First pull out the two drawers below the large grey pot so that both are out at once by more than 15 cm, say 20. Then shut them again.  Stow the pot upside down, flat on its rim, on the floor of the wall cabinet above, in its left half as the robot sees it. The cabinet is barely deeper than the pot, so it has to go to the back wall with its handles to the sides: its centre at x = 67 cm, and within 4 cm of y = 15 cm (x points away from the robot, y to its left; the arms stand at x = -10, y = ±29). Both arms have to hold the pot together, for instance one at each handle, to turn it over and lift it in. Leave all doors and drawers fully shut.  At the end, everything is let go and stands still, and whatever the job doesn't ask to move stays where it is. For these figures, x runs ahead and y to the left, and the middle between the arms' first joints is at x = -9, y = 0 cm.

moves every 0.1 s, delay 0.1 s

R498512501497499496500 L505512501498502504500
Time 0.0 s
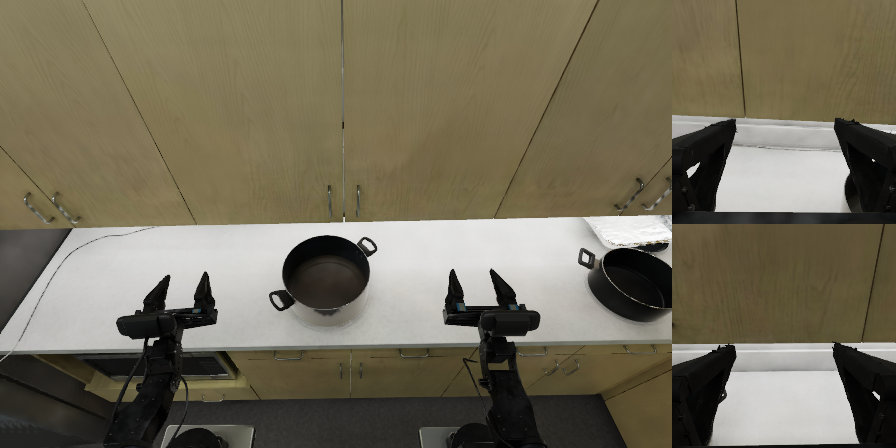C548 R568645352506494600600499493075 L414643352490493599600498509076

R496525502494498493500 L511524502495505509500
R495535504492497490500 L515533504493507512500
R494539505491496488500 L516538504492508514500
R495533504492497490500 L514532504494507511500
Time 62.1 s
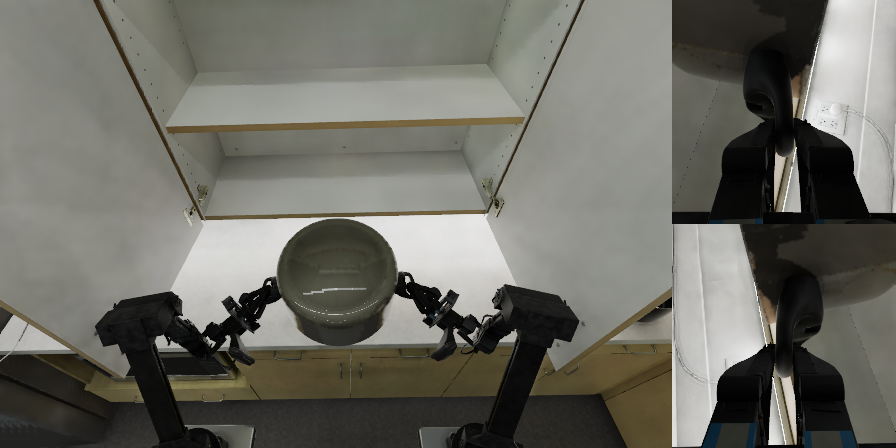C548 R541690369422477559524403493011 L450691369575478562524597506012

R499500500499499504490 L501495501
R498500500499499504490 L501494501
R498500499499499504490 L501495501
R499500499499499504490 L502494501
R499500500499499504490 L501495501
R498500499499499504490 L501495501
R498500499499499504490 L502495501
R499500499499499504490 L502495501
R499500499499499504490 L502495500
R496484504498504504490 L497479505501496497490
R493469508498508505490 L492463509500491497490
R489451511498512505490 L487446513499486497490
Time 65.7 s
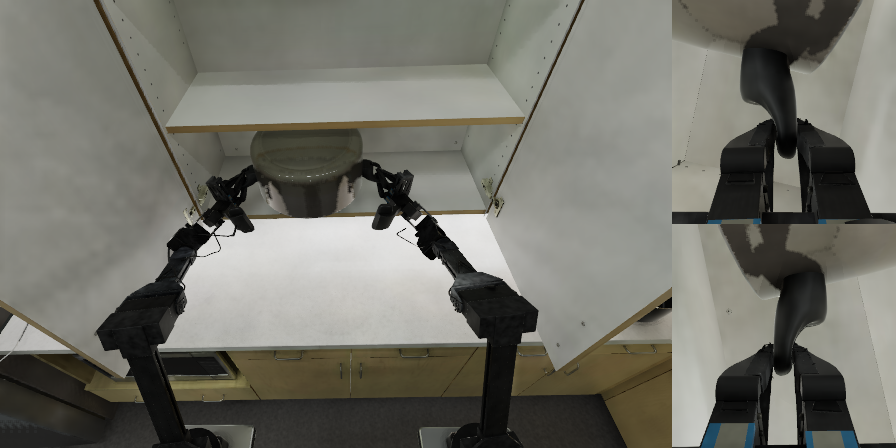C548 R523649441449486585522403498012 L430649441543488589524597501013

R496493523494499503490 L497485523496500500490
R497496513492499503490 L498488513494499500490
R497498507490499503490 L498491507492499500490
R497499504489499503490 L500491503491500500490
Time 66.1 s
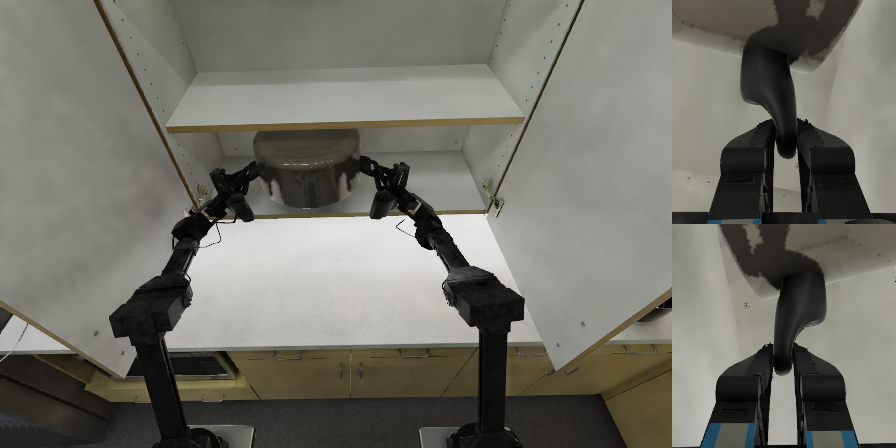C548 R523653448449497586523403510012 L429654448543500590525596489013

R498499503489499503490 L499492503491500500490
R498501502490499503490 L499493502492500501490
R497504502491499502490 L499495501492500501490
R497504501491499502490 L498495501493500501490
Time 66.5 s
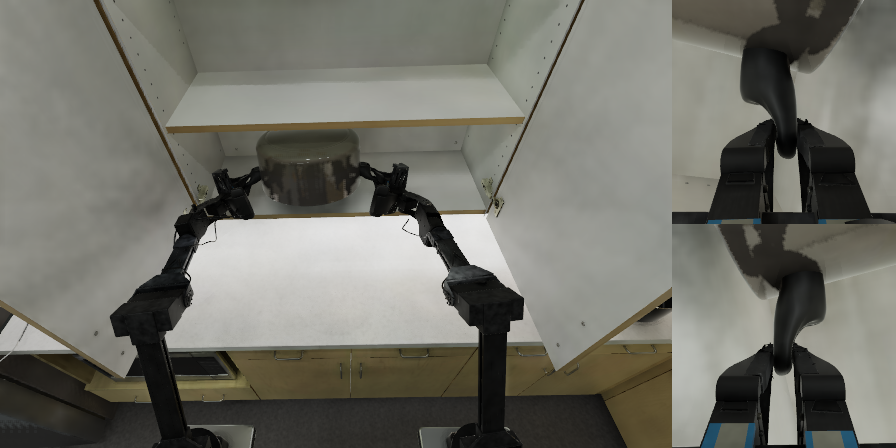C548 R523659448449512585524407528012 L429660448543516589525592471013

R497504501491499502490 L499496501493500501490
R498506500491499502514 L499496500493500500514
R498506500491499502500 L499499500493500500500
R499513499489500502514 L498504499491500500513
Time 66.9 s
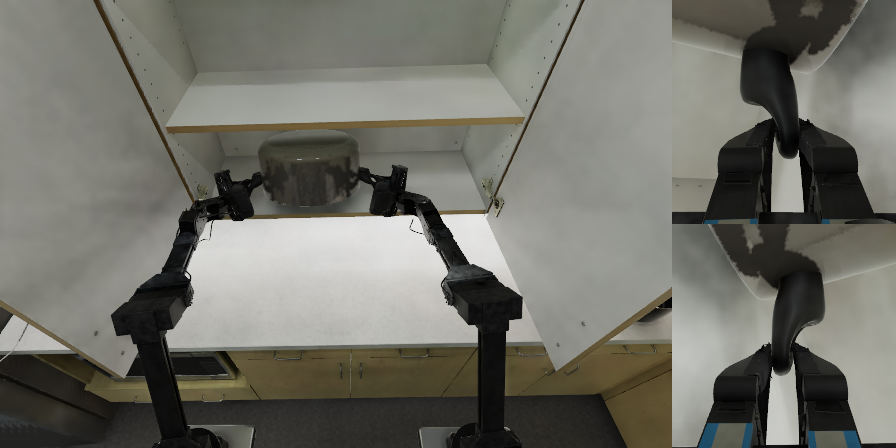C548 R523664448449524583524411540019 L429666447543529585524588458020

R499514500489500502505 L498502501492499499500
R500509500490500502511 L496496500493499499510
R499506499490500502509 L496493500493498498508
R499503494492500502507 L496491495494499498506
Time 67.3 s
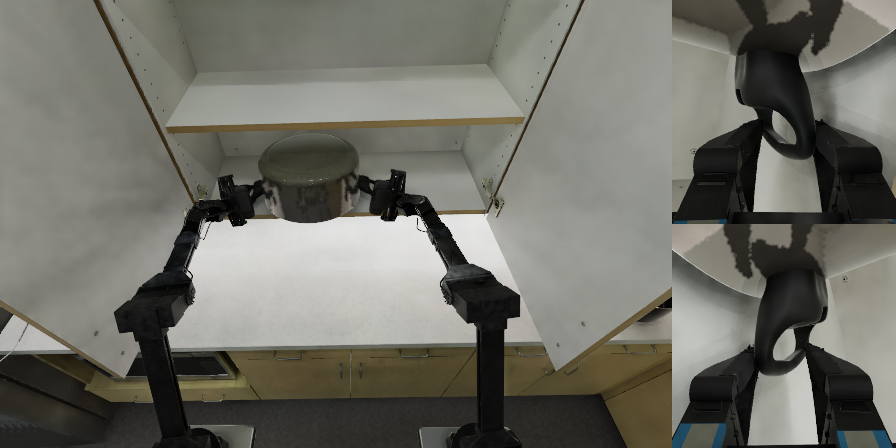C548 R522671446449536578523418553036 L429672446544541580522581446035

R500498490495500502500 L497492490496499499500
R499498484496500502500 L498492484497499499500
R500499479496500503500 L497492480498499498500
R499499478496500503500 L496492479498498498500
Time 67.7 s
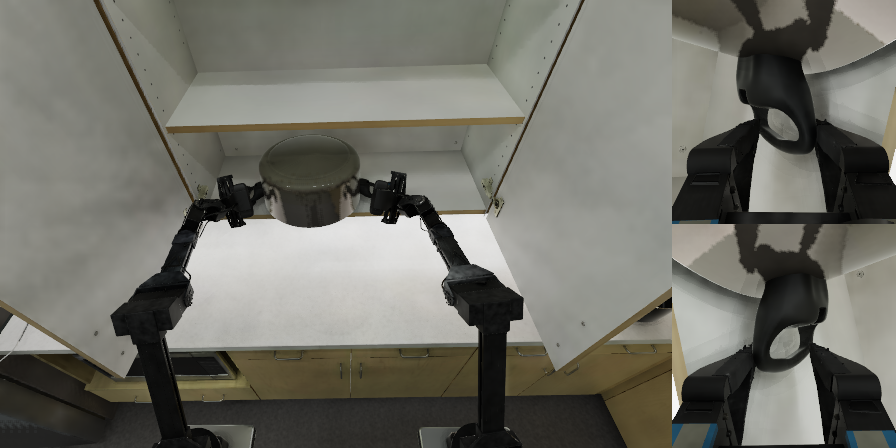C548 R523672443449541576523421557040 L430672442544546577522578441038

R499499477496500503500 L497493478498498498500
R498498475497500502500 L495491476
R498497473498500502500 L494491474
R498496474 L494488474
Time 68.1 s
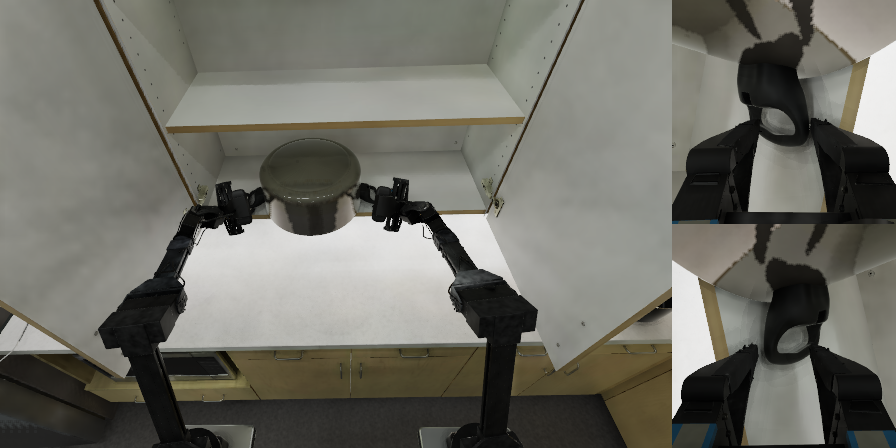C548 R523672434449543574523423560040 L430672434544548576522576439039

R497494477 L494487478502498498500
R496493480500501503500 L494486482502498498500
R495495483501500503500 L494484486503498498500
R496498488 L494485490503498498500
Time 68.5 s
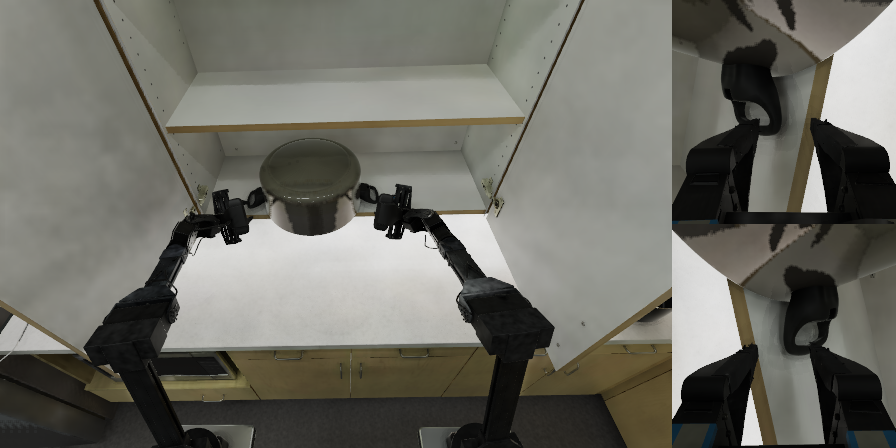C548 R524670426449542575523423559040 L430672426544548575522576439039

R496497491499500503500 L494486493503497498500
R496497491499500503500 L494486494502497498500
R496497491 L494487494502498498500
R495499491 L494487494503498498500
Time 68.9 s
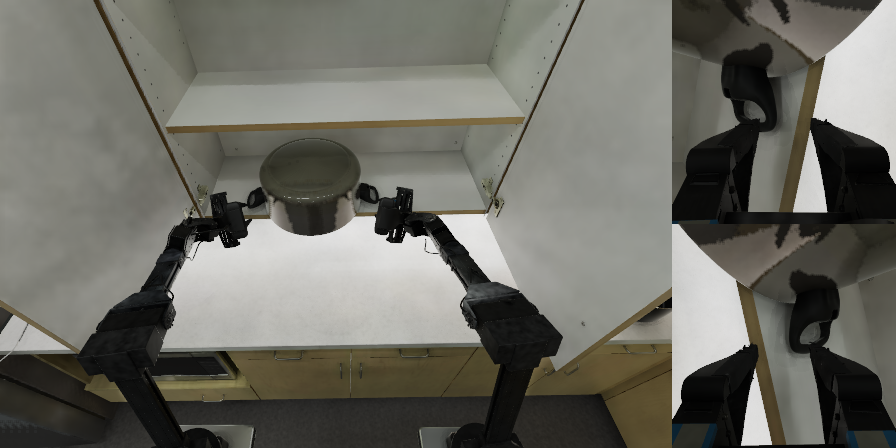C548 R524669423449542575523422559040 L430671422544547576522576439039

R496499491 L494488493503498498500
R495499494500500503500 L495488496502497498500
R495500497 L495489499501497498500
R495501499 L495489501502498498500
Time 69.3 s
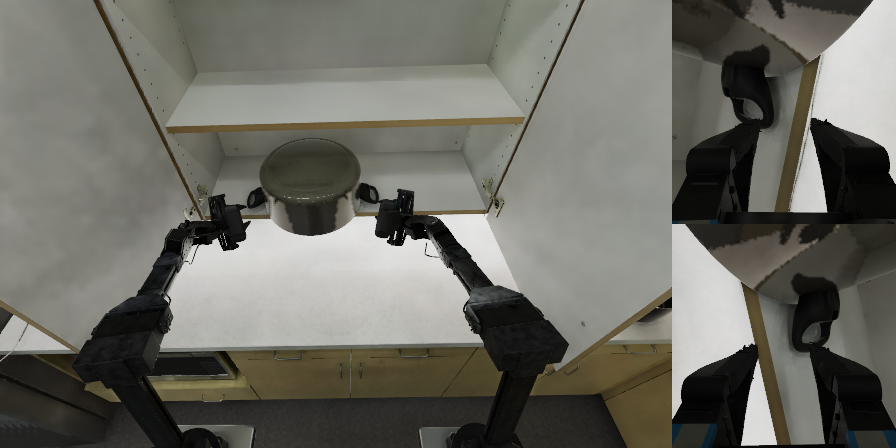C548 R524668421449541576523422558040 L430670420544547576522577440039

R495502499 L496491501501498498500
R495501499 L495491501501498498500
R496501499 L495491501501498498500
R496501499 L495490501502498498500
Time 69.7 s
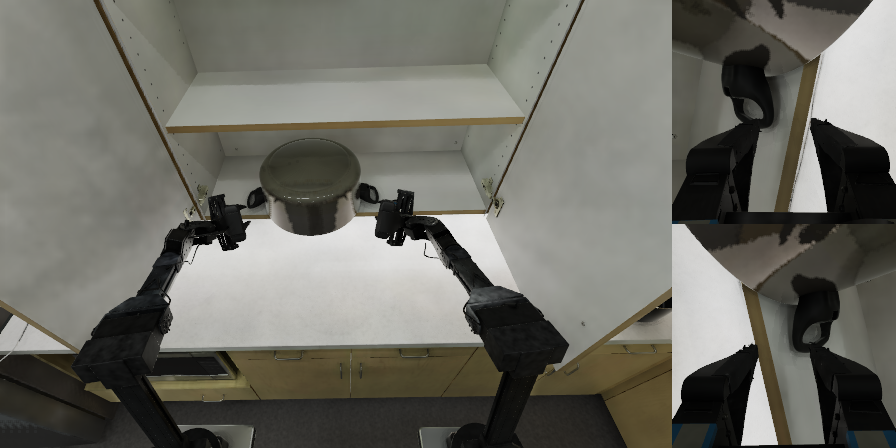C548 R524668421449540576524422557040 L430670420544547576522577440039

R496501500 L495490502502498498500
R496500499 L495489502502498498500
R496501500 L495490502501497498500
R496501499 L495491501501497498500
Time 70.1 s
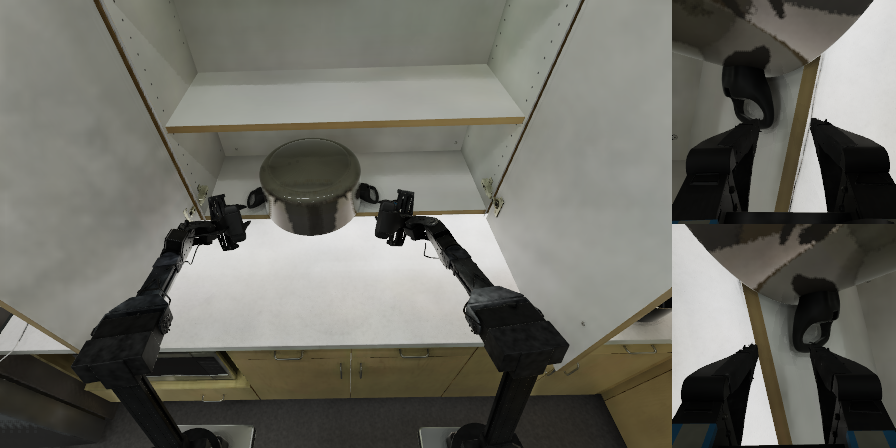C548 R524668420449540576524422557040 L430670420545547577522577440039

R496501499 L495491501501498498500
R496501500 L496490502501498498500
R496500500 L495489502502498498500
R496501500 L495490502502498498500
R496502500 L495489502502498498500
R496501500 L495491502501498498500
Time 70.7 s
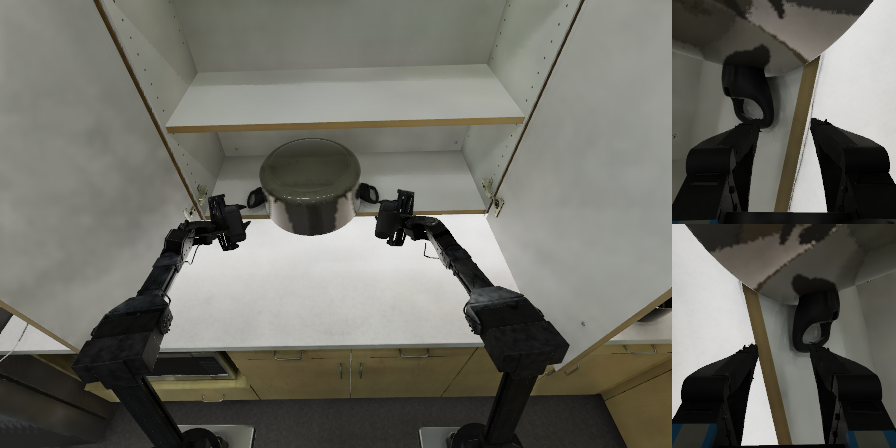C548 R524668420449540576524422557040 L430670420544547577522577440039

R496501500 L495490502501498498500
R489496489501495505488 L495488487501498498500
R483492478503491508488 L495487472501497498500
R485492482502493508492 L494487477502497498500
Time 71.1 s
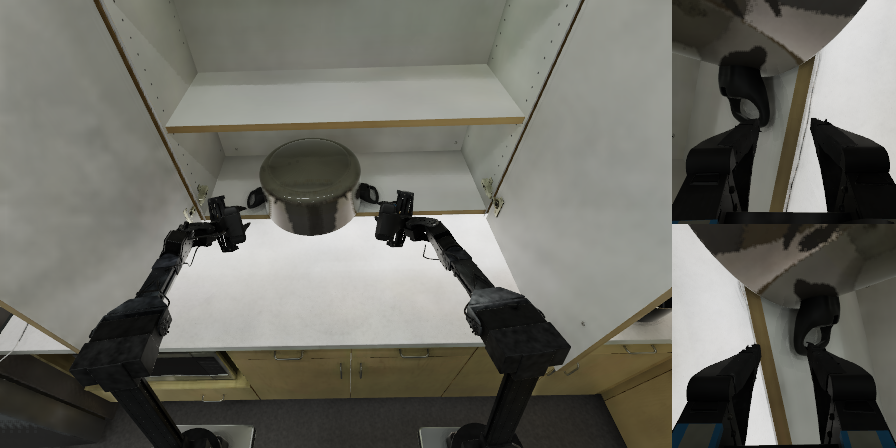C548 R522667418446538575522420556033 L430670417544547576522577440039

R484492484501493509484 L495488476501496495500
R480493483502491510485 L494490470499494493500
R477493482503489511491 L495489466498494493500
R474495489504489511492 L496489464497493490490
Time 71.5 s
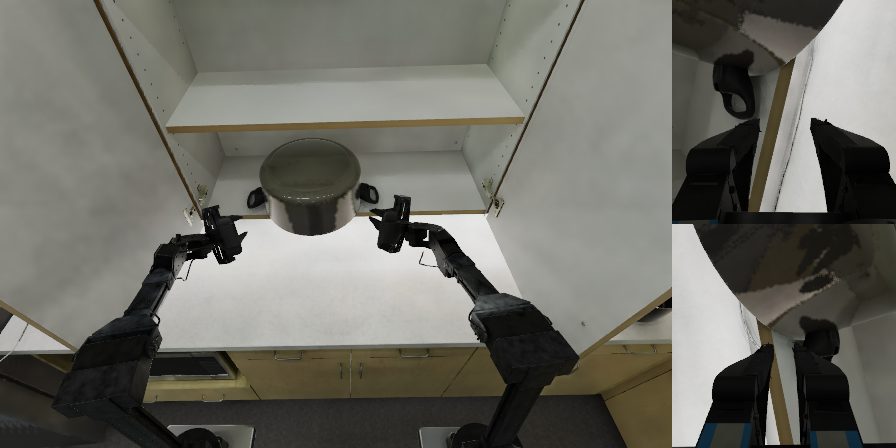C548 R517664412436530570522419555014 L430668406544546577526576440039

R469497496504489511493 L497491462495491488490
R468503499502490511500 L497492465494491488494
R470506506500492509496 L498492465494491487492
R472504513500494507500 L498494463494491486493
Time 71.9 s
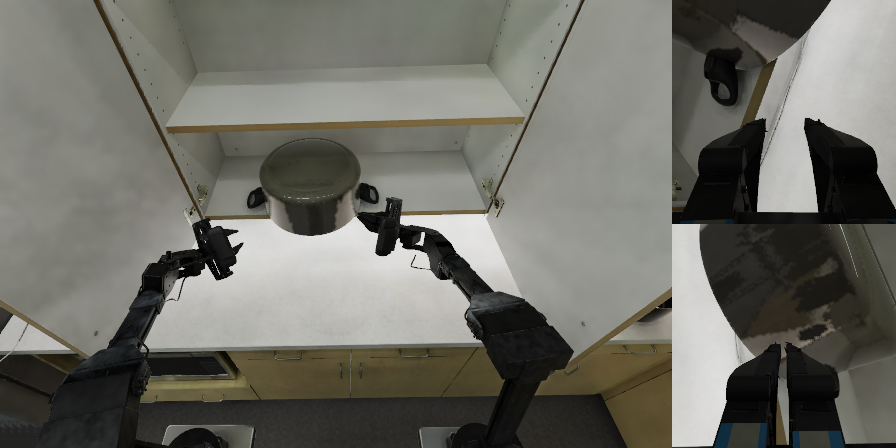C548 R509662409425519563523418552002 L430665393543546578539568438028

R475505516499496505500 L498495465495492488500
R477505518499497504500 L498495466494491487493
R478505520498499503500 L498496464493490487493
R480505519498499503500 L498496466494491488500
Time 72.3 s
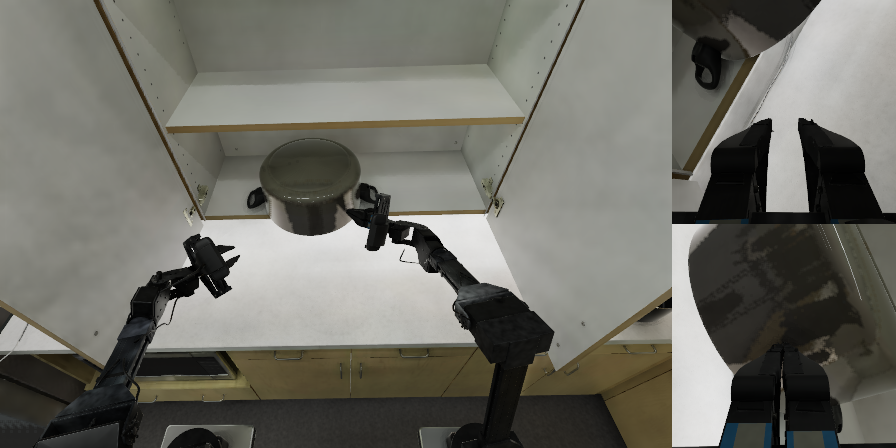C548 R501662414422516560523417551000 L431663379543545578553557438018

R480505520498499503500 L498497466494492488493
R477505519498499503500 L498498464493491487493
R476506517497499502500 L497498466493492488500
R474506517497498502500 L498498466493492488500
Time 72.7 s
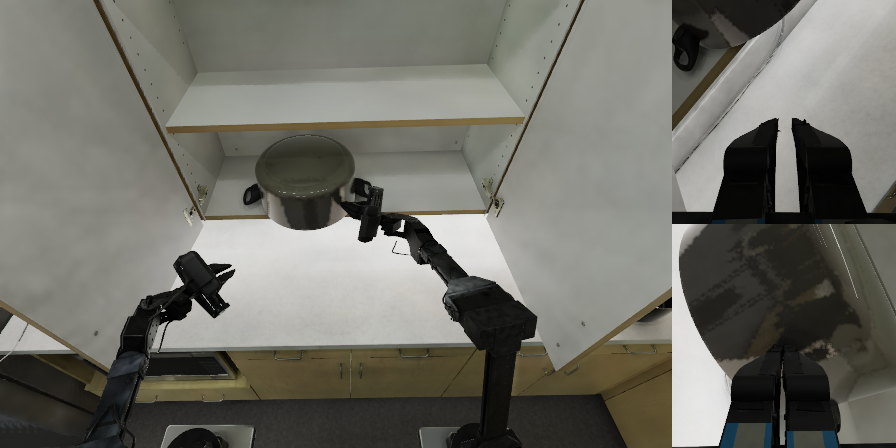C548 R497661421422515561524418551000 L432661366542545579566545440010

R473507519498498502500 L498498465492491487500
R475507516498498502500 L499499470493493489500
R473505517498498502500 L498500477495494491490
R473506518498498502500 L497501482495494492490
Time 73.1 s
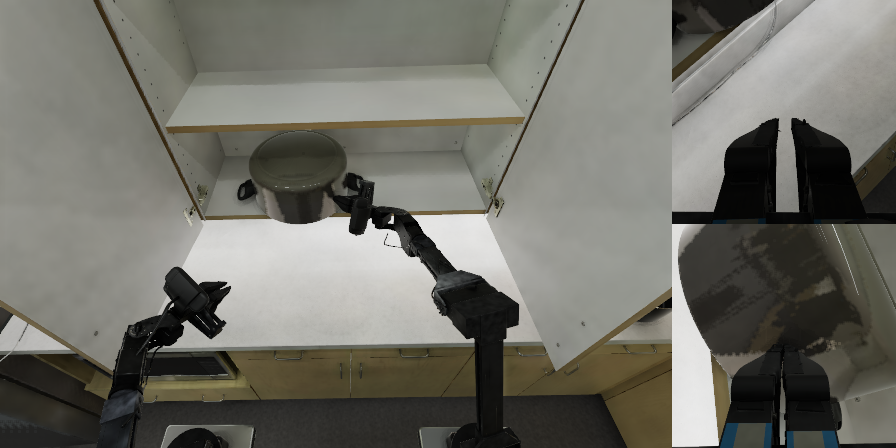C548 R492662427423516561524418552000 L432659353542545579575532442005

R475506514498498502500 L497501488496495494500
R477505511498498502500 L497502496497497496500
R478505510498498502500 L497503501497498497500
R480504507498498502500 L497502503498498497500
